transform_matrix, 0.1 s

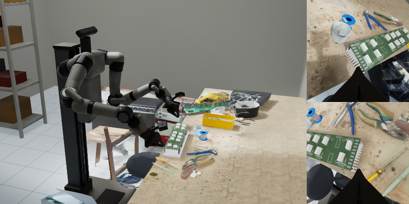R 548 -283 83, 56 47 -68, 37 -88 -30, 0. L 518 90 88, 65 -57 -51, -43 -82 37, 0. Camera 1003 -1653 833, -32 88 -34, 94 34 0
right matrix: 0.740 0.374 0.559 0.548 0.088 -0.878 0.470 -0.283 0.667 -0.299 -0.683 0.083; gripper: 0.000
left matrix: 0.630 -0.431 0.645 0.518 0.019 -0.823 -0.568 0.090 0.776 0.370 -0.511 0.088; gripper: 0.000

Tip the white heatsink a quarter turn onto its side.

right matrix: 0.740 0.374 0.559 0.548 0.089 -0.878 0.470 -0.283 0.666 -0.298 -0.683 0.083
left matrix: 0.639 -0.405 0.653 0.511 0.044 -0.829 -0.557 0.091 0.768 0.385 -0.512 0.085
